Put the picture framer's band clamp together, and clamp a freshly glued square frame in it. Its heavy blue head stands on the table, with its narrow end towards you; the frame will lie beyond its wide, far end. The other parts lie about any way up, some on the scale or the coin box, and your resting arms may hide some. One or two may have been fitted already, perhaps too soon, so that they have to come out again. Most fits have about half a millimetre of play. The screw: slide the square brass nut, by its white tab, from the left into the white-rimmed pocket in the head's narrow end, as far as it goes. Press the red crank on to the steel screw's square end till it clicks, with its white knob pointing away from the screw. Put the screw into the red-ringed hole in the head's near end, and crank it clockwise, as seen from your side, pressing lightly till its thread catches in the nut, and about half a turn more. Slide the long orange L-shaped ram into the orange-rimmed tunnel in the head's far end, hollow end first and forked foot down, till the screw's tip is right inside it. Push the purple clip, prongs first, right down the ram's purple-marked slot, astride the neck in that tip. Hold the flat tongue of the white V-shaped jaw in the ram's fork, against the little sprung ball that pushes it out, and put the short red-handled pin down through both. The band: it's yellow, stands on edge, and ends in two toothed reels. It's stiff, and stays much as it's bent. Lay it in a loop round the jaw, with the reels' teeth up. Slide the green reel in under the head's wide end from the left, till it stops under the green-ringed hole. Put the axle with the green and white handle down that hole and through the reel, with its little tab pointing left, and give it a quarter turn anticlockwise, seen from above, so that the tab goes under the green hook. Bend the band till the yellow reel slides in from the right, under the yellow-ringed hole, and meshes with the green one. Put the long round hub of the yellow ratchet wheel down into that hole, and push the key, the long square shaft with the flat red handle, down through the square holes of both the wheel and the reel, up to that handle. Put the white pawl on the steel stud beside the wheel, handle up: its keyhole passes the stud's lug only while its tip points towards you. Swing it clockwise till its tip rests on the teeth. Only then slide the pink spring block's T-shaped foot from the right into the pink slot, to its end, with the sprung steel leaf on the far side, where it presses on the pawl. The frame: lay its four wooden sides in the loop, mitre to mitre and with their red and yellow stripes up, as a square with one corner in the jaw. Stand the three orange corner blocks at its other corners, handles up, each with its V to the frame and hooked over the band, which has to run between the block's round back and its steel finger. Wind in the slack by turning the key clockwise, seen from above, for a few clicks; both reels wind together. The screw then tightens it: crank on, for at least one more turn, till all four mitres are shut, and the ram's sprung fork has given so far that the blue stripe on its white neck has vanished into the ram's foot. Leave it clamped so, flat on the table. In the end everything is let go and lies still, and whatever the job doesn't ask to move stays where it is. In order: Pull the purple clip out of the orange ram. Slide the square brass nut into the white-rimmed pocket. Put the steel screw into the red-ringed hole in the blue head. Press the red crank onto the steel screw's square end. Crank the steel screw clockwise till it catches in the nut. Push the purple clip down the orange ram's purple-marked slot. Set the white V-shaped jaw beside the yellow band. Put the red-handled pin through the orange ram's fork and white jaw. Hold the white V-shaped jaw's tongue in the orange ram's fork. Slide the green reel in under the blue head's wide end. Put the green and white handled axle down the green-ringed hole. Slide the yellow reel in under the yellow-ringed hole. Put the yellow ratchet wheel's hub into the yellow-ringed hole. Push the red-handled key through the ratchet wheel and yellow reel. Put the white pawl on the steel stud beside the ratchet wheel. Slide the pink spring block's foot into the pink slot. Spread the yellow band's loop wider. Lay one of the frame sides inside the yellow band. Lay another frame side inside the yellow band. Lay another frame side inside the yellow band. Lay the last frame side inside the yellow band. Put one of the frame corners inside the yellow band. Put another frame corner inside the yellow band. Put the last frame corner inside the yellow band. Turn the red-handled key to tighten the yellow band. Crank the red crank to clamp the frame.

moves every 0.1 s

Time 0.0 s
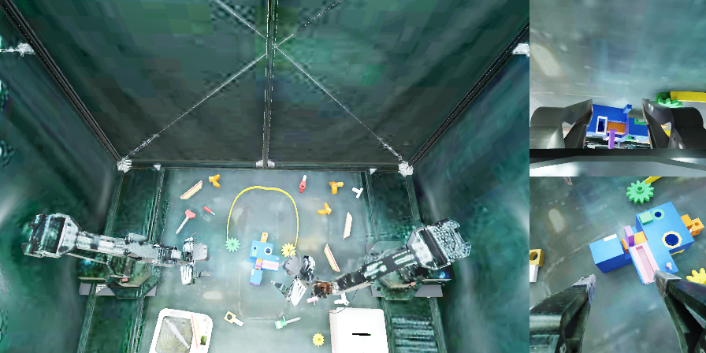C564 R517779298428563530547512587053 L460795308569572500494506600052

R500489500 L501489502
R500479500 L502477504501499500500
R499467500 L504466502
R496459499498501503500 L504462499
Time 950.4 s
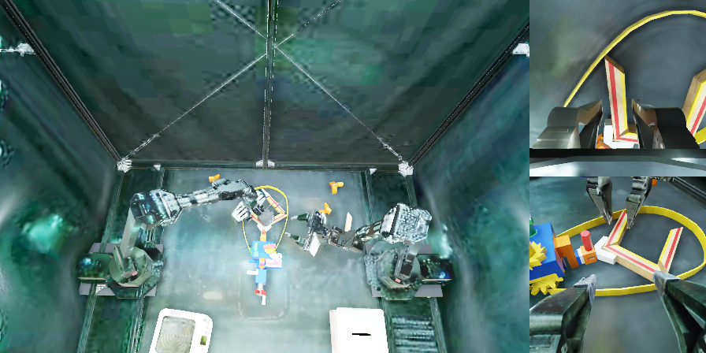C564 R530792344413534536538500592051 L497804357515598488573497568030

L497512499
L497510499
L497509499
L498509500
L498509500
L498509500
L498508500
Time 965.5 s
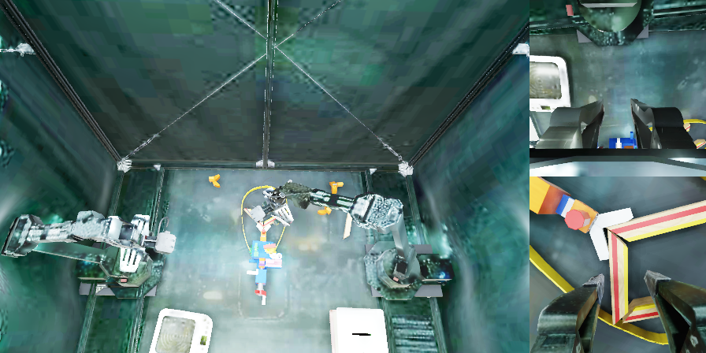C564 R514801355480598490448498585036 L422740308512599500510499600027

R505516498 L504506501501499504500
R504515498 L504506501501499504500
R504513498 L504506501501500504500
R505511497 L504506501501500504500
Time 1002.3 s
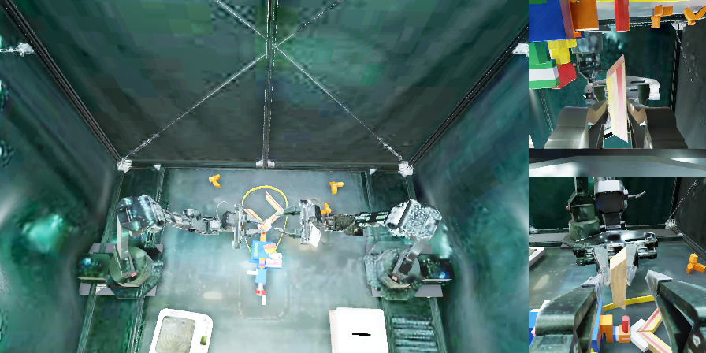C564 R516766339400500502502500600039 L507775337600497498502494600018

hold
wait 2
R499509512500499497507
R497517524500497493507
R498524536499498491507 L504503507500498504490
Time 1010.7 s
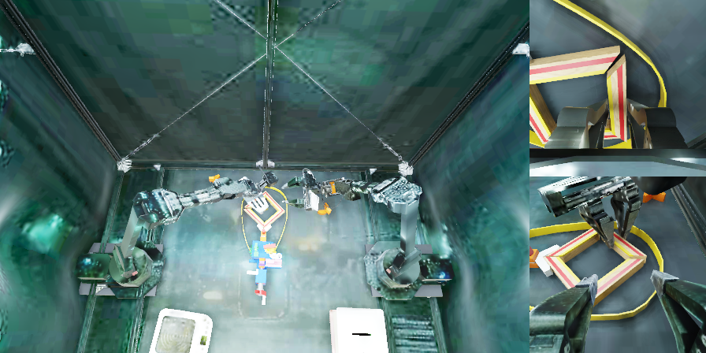C564 R525792375406534499499500600048 L500805374521596518442498581017

L499503497
L499502499
L499502500
L499502500
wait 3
L500499500500500499514
L500499500500500499509
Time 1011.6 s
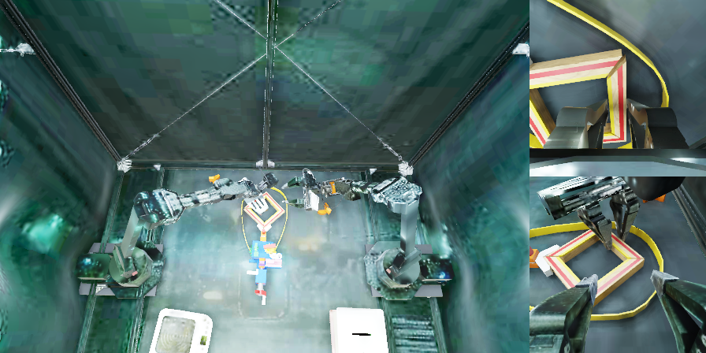C564 R525792375406534499499500600048 L500806373521596518442498581018

L500500499499500500507
hold
hold
L500498501
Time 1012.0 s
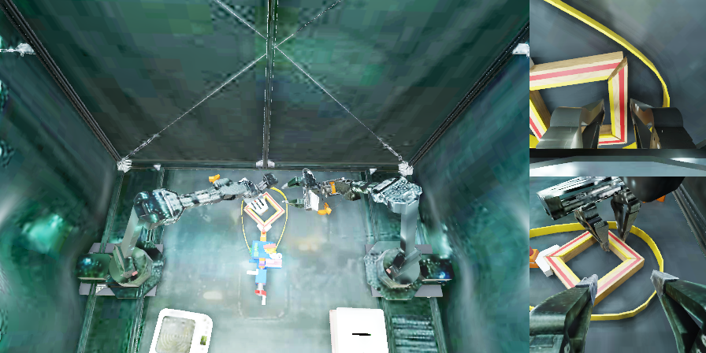C564 R525792375406534499499500600048 L499806372521596517442498581026

L501498501
L500498501
L501498502
L501498502
L501498502
L501498502
L501498502
L501498501
L501498501
L501498501
L501498501
L501498501
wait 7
R499501505499505497500 L500488501
R499503511496510494500 L500477500
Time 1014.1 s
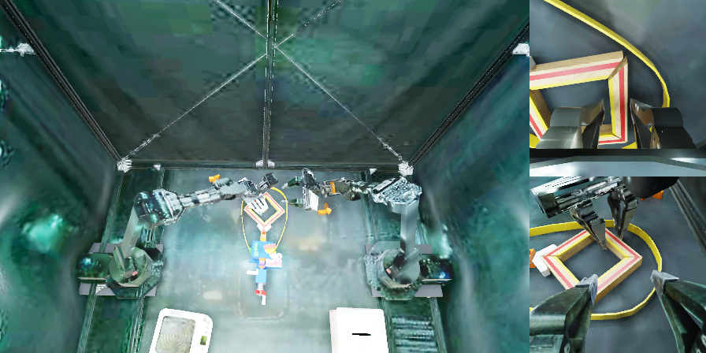C564 R525793376407536502502501600048 L499805372520597517442498582026

R499503515494514491500 L499465495
R500501518494517491500 L499456491501502499500
R501499517495517492500 L497456483501504499500
R502497515496515493500 L495458476500505500500
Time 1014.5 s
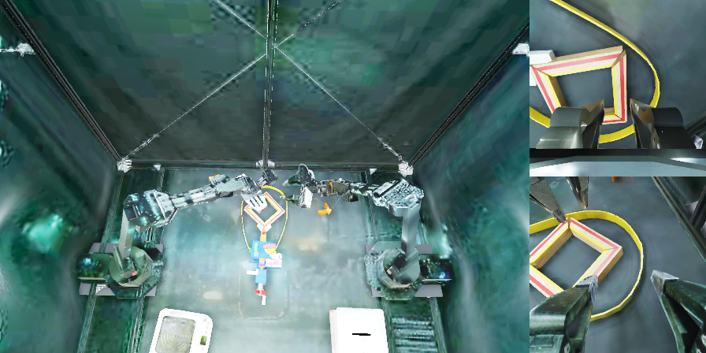C564 R525796381413547515521509597048 L498793370520597516443498582026

R503497513496513494500 L494461472500506500500
R504496512496513495500 L489466470500506501500
R504496511496514496500 L486468469499507502500
R504495511496514496500 L485469468499507502500
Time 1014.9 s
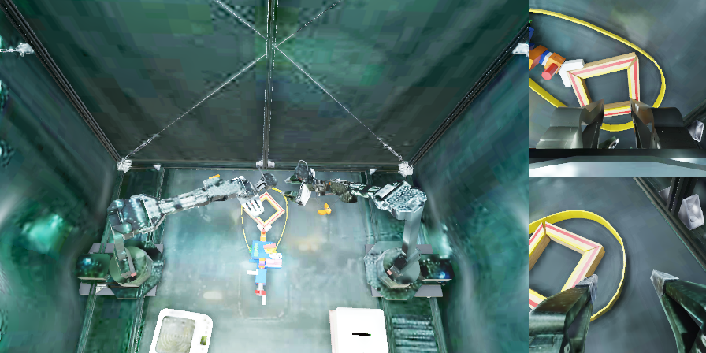C564 R526796385419553524536513593048 L496782362520597515449498586026

R502496506498509497500 L489480478499504502500
R504496506498509497500 L488482478500505502500
R505495508497511497500 L483480475499506502500
R507495508496513497500 L481474470499507502500
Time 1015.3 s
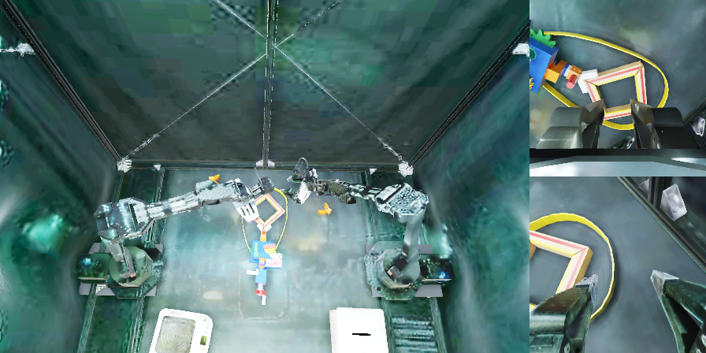C564 R528797388426558532549516586048 L492773353519597513455497589026

R504495505497508498500 L486483478499504501500
R505495505497509498500 L484485477500504502500
R506495505497510497500 L480483475500506502500
R507494506496512497500 L477479470499507503500
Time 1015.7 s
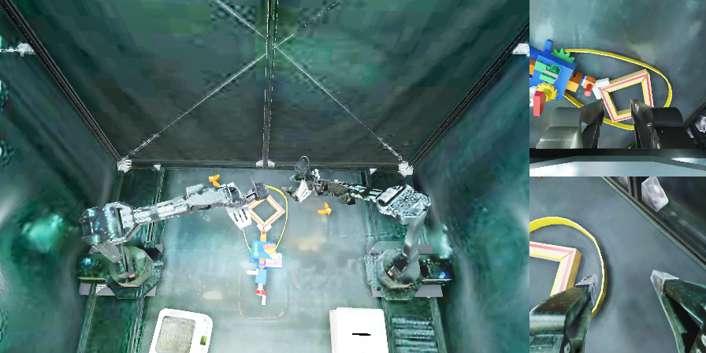C564 R530797389432563537560519578048 L486766346519597512460497592026

R505494504498509498500 L484486479499505502500
R505493504498509498500 L482488479499505502500
R507493504497511498500 L477487477499506503500
R509493504497513498500 L473483472499507503500
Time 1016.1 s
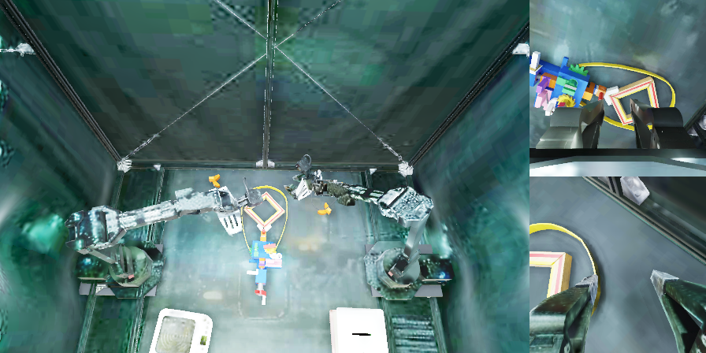C564 R533797390439567542570520568048 L480759338518598510466497594026

R506494503498508498500 L481490479499505503500
R506495502498508498500 L480492480499505503500
R509495502497510498500 L475490478499506503500
R509494502497513498500 L470487474499507503500
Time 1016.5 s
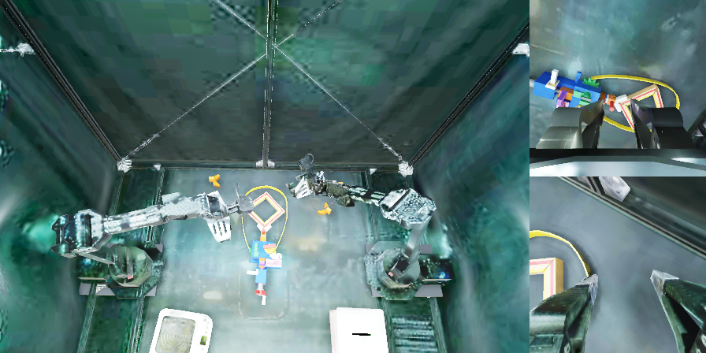C564 R535796391446570546578522558048 L473754332518598508472497596026

R506494502498509499500 L479492482500505503500
R507494500498509499500 L477495482499506503500
R509493500497511498500 L471494481499506504500
R511493499497512498500 L466492477499507504500
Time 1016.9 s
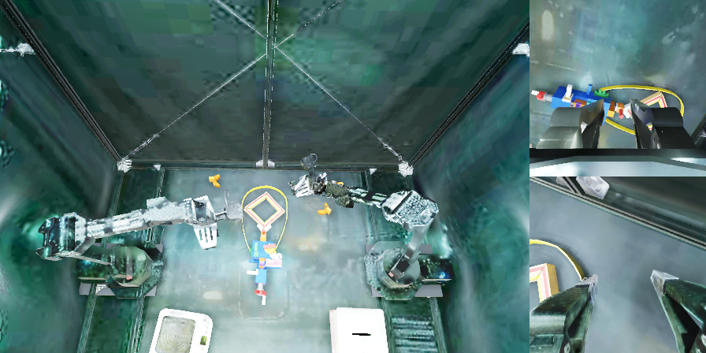C564 R538796391454574549586523546048 L465749325517598507478497597026

R507494499498508498500 L477496483499506504500
R507494499499508498500 L476498484500506504500
R509494499498510498500 L470498483500506505500
R511493498498512498500 L464495480499508504500
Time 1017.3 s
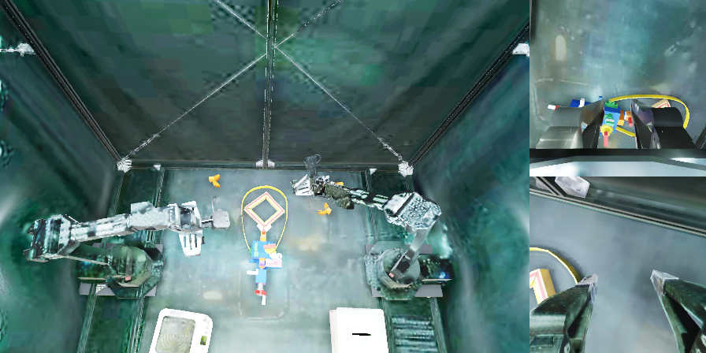C564 R541796390462577551591524533048 L455745319516599505485497599026

R508494499499508498500 L475500486499506504500
R509494498498508498500 L474502488499506505500
R511494496497510498500 L469502487500507505500
R512493495497513498500 L463500483500508505500
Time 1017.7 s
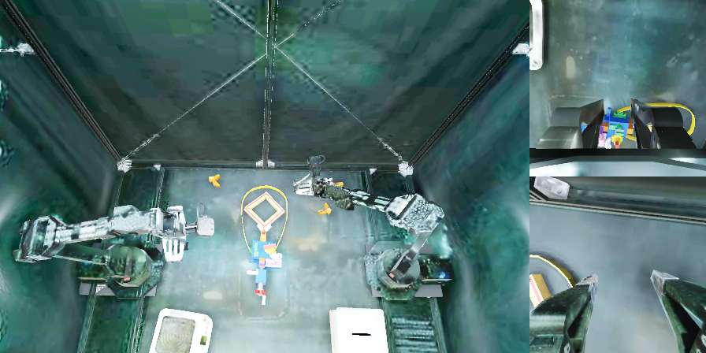C564 R545795389470580552595523520048 L445742315515599504492497600026

R508495497498509498500 L475502488500506505500
R509495496498508498500 L474504490499506505500
R511493495497510498500 L468505490499507506500
R513492494497513498500 L461504489499508506500
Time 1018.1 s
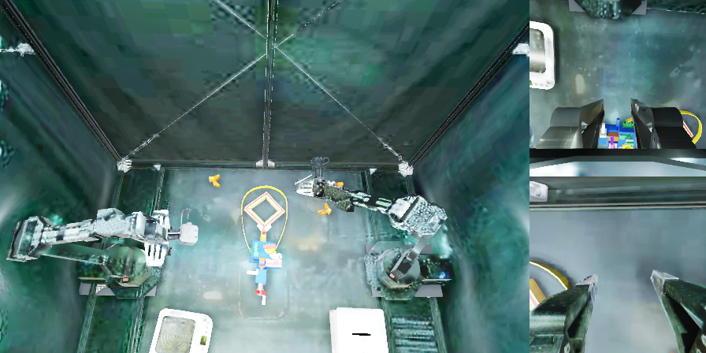C564 R548794387478583551597521507048 L434741311513599502500498600026

R515492490496516498500 L460504489500509506500
R518492487495519497500 L460506490500509506500
R520491484494520496500 L475507494500506506500
R521491483494520496500 L489508497500503505500
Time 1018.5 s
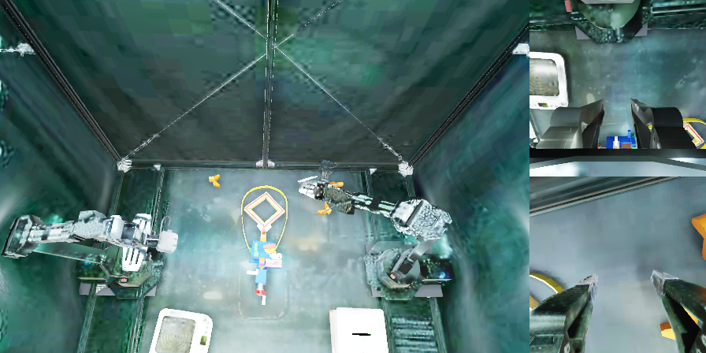C564 R554793381493587548597518482048 L423740308512599501508498600026

R521490481495520496500 L498508499500501505500
R521489480495521496500 L500507499500501504500
R522489477495520495500 L501507499500500504500
R522489476494520495500 L501507499500500505500
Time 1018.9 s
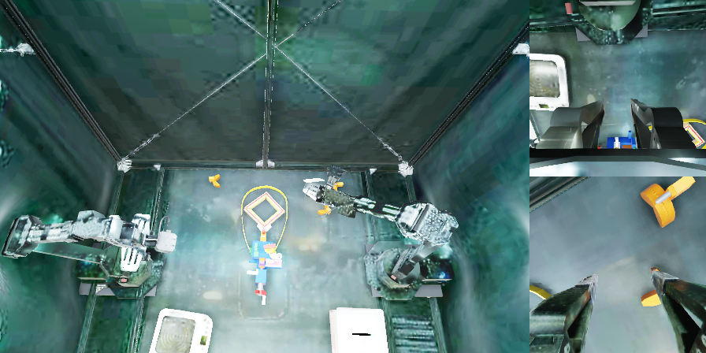C564 R561790373508591541589512457048 L422740308512599501509498600026

R515492484496513496500 L501508499500500505500
R513492486497511496500 L502508500501500505500
R512492487498510496500 L502508500501500505500
R511491486498510497500 L502508499500501505500
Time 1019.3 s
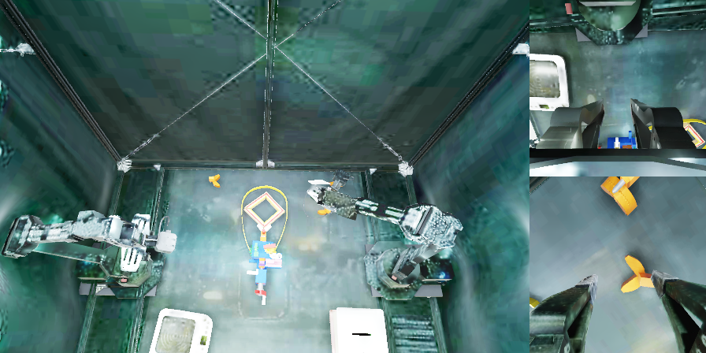C564 R566789368517592535583506445048 L422740308512599501509498600026

R509492489498508497500 L502508499500500505500
R509494491499507497500 L502508499500500505500
R507494493499506497500 L502508499500500505500
R506494494500504498500 L502508500500500505500
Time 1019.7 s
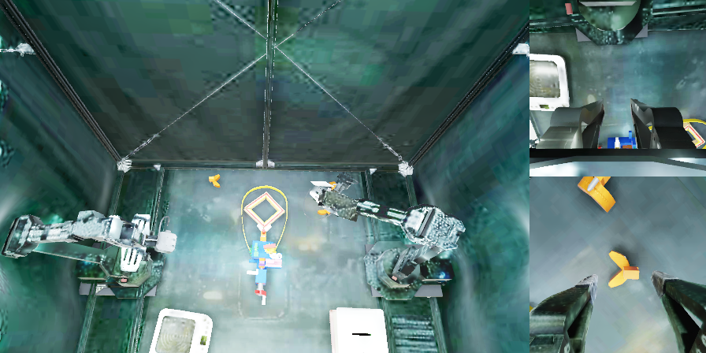C564 R568787364522593530577502436048 L422740308512599501509498600026

R505495494500504498500 L502508500500500505500
R506495494499504498500 L502508500501500505500
R507496494499504497500 L502508500501500505500
R505496497500503498500 L502508499500500505500
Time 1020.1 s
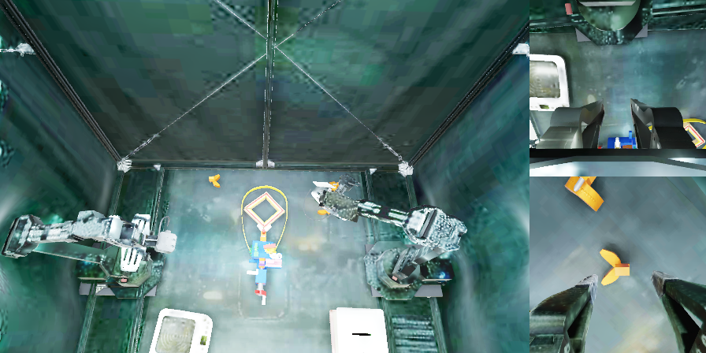C564 R570786361525593527574500433048 L422740308512599501509498600026

R503497499 L502508499500500505500
R501497500 L502508499500500505500
R501498500 L502508500500500505500
R501498501 L502508500500500505500
R502498501 L502508500501500505500
R502498501 L502508500501500505500
R502498501 L502508500500499505500
R502498501 L502508500500499505500
R502498501 L502508499500500505500
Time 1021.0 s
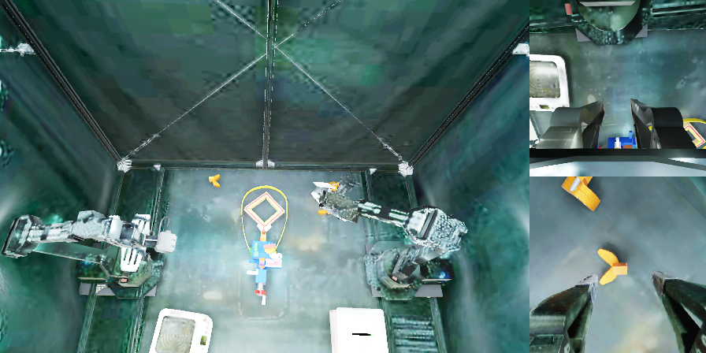C564 R570786361526593527573500432048 L422740308512599501510498600026

R502498501 L502508499500500505500
R501499501 L502508499500500505500
L502508500500500505500
L502508500501500505500
R500506502 L502508500501499505500
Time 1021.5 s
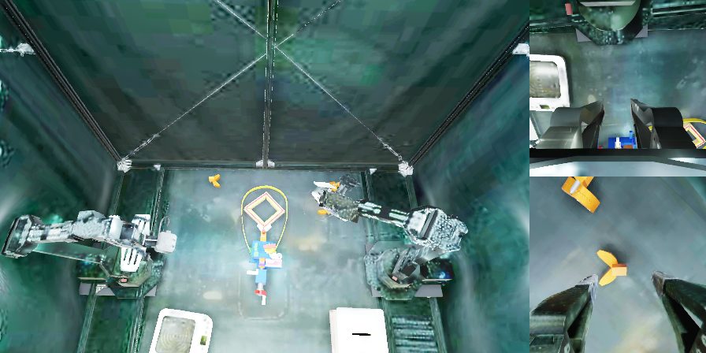C564 R570786361526593528573500432048 L422740308512599501509498600026

R500512502 L502508500500500505500
R501518502500499499494 L502508499500500505500
R503521501499500499495 L502508499500500505500
R504523501499500498494 L502508500500500505500
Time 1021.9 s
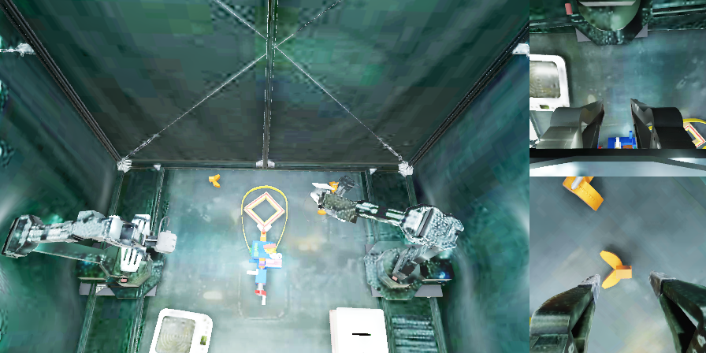C564 R570790362525593529573501432043 L422740308512599501510498600026

R504522501 L502508500500500505500
R504516501 L502508500501499505500
R504515501 L502508500501499505500
R505515501 L502508500500500505500
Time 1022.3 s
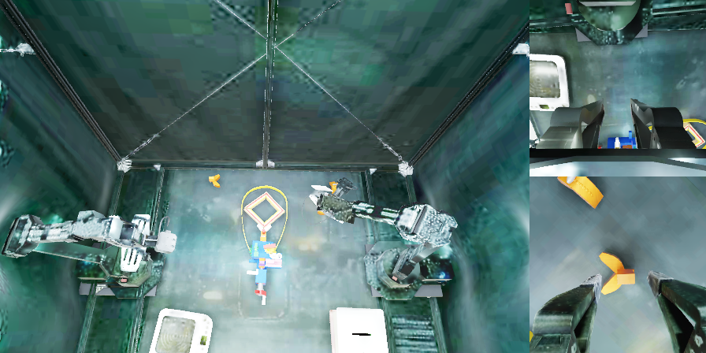C564 R569795362525592529574501432041 L422740308512599501509498600026

R505515501 L502508499500500505500
R505511501 L502508499500500505500
R505511501 L502508500500500505500
R506512500 L502508500500500505500
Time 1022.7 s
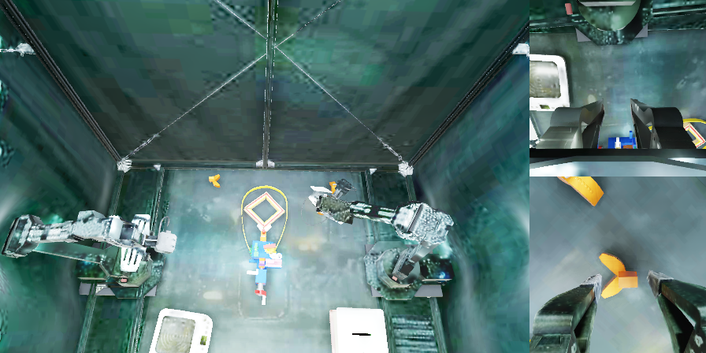C564 R569798362525592529574501433041 L422740308512599500510498600026

R506513500 L502508500500500505500
R506513500 L502508500501499505500
R506510500 L502508500501499505500
R506508499 L502508500500500505500
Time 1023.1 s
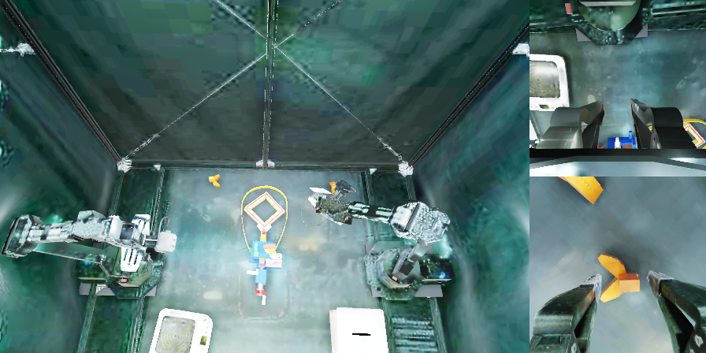C564 R569800363525592529574501433041 L422740308512599501509498600026

R506505500 L502508499500500505500
R506505500 L502508500500500505500
R506505500 L502508500500500505500
R506505500 L502508500500500505500
R506505500 L502508500501499505500
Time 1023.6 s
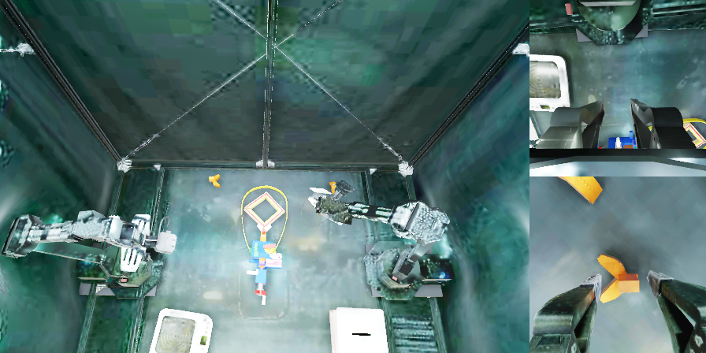C564 R569800362525592529574501433041 L422740308512599500510498600026

R506504500 L502508500501499505500
R504503500 L502508500500500505500
R504503500 L502508500500500505500
R504503500 L502508500500500505500
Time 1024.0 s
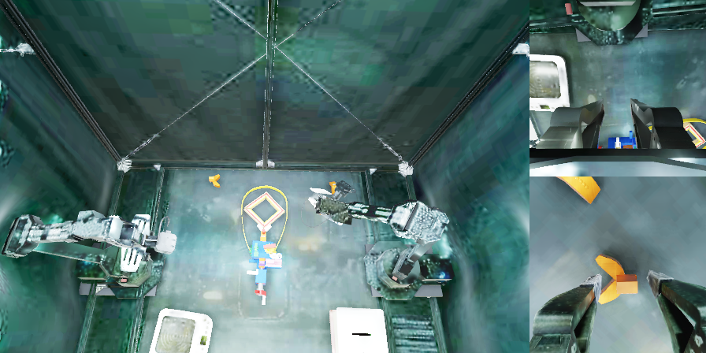C564 R570801362526592529574500433041 L422740308512599501510498600026

R503502500 L502508500500499505500
R503502501 L502508500500499505500
R503502501 L502508500501499505500
R503503500 L502508500501500505500
R503503500 L502508500500500505500
R503502501 L502508499500500505500
R503502501 L502508500500500505500
R505504501 L502508500500500505500
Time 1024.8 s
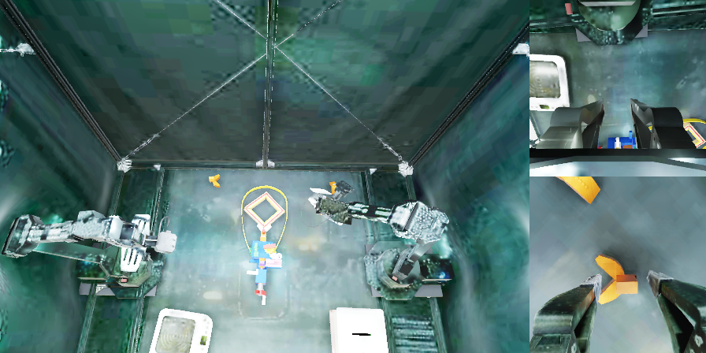C564 R570801362526592529574500433041 L422740308512599501510498600026

R506504501 L502508500500500505500
R506504501 L502508500501499505500
R505503501 L502508500501499505500
R503502500 L502508500500500505500
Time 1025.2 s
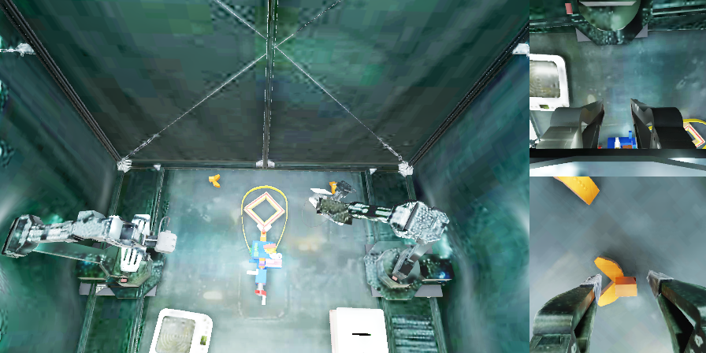C564 R570801362525592529574500433041 L422740308512599501509498600026

R501500500 L502508500500500505500
L502508500500500505500
L502508500500500505500
L502508500500500505500
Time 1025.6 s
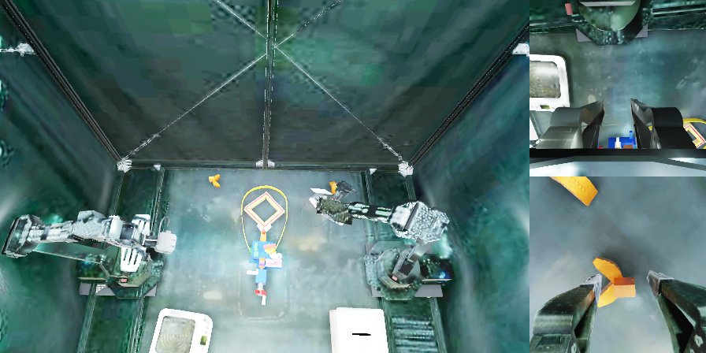C564 R571801362526592528574500432041 L422740308512599500510498600026

L502508500501499505500
L502508500501499505500
L502508500500500505500
L502508500500500505500
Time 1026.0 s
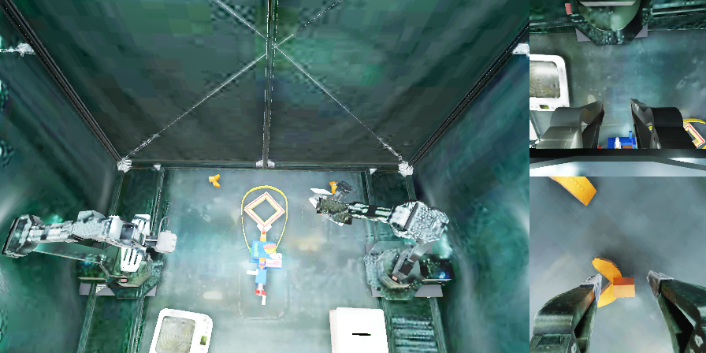C564 R571801362526592528573499432041 L422740308512599501509498600026

L502508500500500505500
L502508500500499505500
L502508500500499505500
L502507500501499504500
L502508500501500505500
L502507500500500504500
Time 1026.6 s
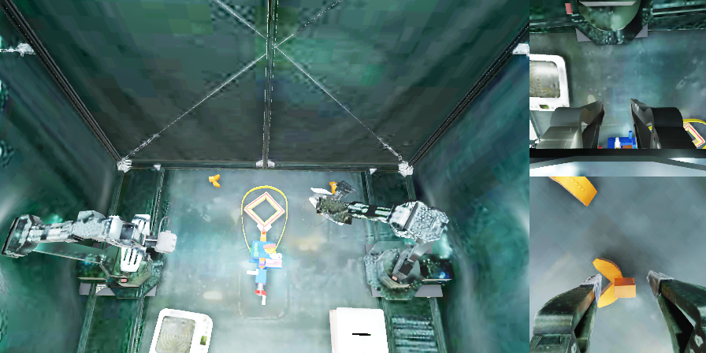C564 R571801362526592528573500432041 L422740308512599501509498600026

R500500500500500500460 L502508500500500505500
R500500500500500500460 L502507500500500504500
R500500500500500500474 L502507500500500504500
R500500500500500500481 L502507500500500504500
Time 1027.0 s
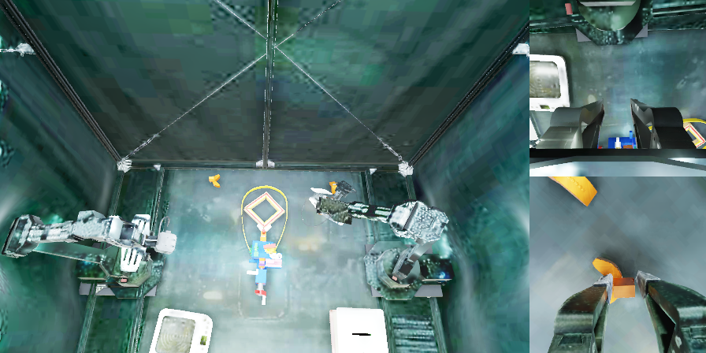C564 R571801362526592528573500432020 L422740308512599501510498600026

R500500500500500500481 L502507500500499504500
R500500500500500500481 L502507500501499504500
L502507500501499504500
L502507500500500504500
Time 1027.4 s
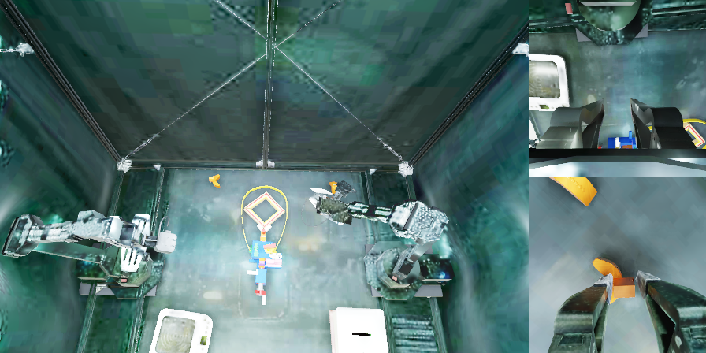C564 R571801362526592528573500432020 L422740308512599501509498600026

L502507500500500504500
L502507500500500504500
L502507500500499504500
L502507500500499504500
L502507500500499504500
L502507500500500504500
L502507500500500504500
L502506500500500504500
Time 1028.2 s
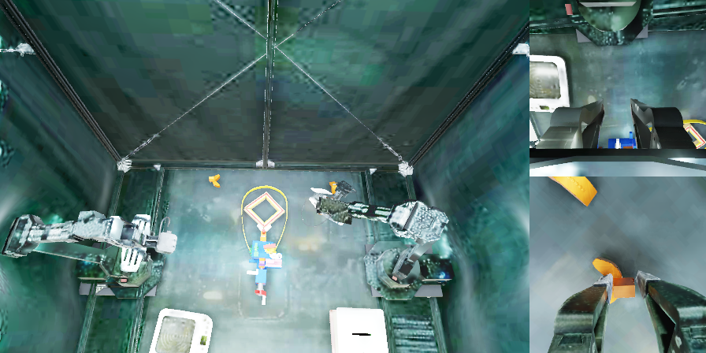C564 R571801362526592528573500432020 L422740308511599500510498600026

L502506500501500504500
L502506500501499504500
L501505500500500503500
L501505500500500503500
